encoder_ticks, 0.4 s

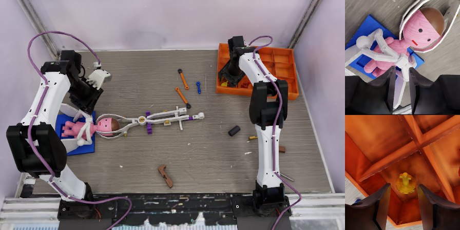R joints 6 140 120 -50 6 48, 532 -241 29, 36 -5 -93, -65 -74 -20, 41. L joints 1 97 86 -68 10 40, 326 306 152, 20 -17 -97, -63 -77 1, 20. Camera -162 -9 962, 49 1 -87, -1 -100 -2
2112,3636,3412,1478,2115,2592,41,2060,3153,3032,1274,2157,2499,20

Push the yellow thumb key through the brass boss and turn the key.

2109,3644,3425,1474,2120,2591,41,2060,3153,3032,1274,2157,2499,20
